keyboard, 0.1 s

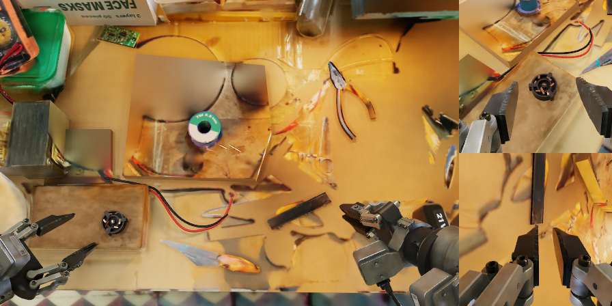R 122 777 131, -46 78 42, -38 -61 70, 16. L -262 740 100, 58 64 51, 66 0 -75, 52. Camera 845, -6 96 28, 100 6 0

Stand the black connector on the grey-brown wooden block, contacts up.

R> d1 r5 w2 L> a1 r3
